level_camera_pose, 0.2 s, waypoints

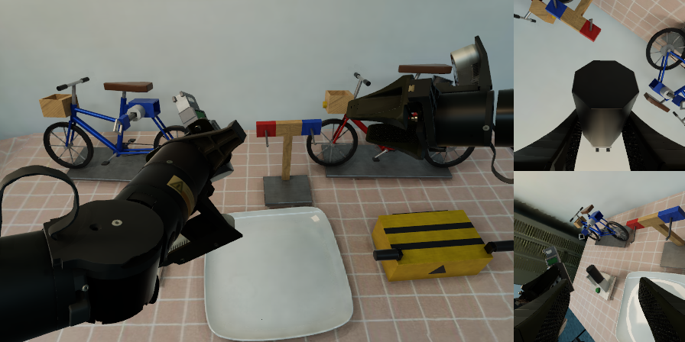R 133 253 330, -81 37 46, 53 79 31, 65. L -74 267 314, 12 32 94, -84 53 -7, 36. Camera 541, -2 72 70, 100 2 0
R533563333419537546553579531065 L481567329512532594416553493036

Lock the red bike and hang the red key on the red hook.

R540565334421535550550584520066 L479568334503532595423561481000
